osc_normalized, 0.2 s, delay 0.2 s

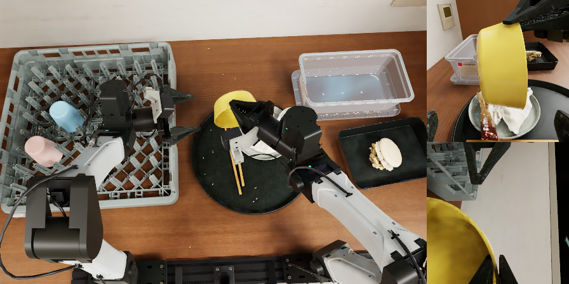R 361 -39 252, 72 66 -20, 19 8 98, 6. L 369 62 206, 14 -99 -9, -99 -14 -5, 85. Camera 24 18 881, 37 0 -93, -5 -100 -1

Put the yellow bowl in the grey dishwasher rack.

[0.000, 0.000, 0.000, 0.000, 0.000, 0.000, 1.00, 0.014, -0.147, 0.008, -0.002, 0.004, 0.016, -0.83]
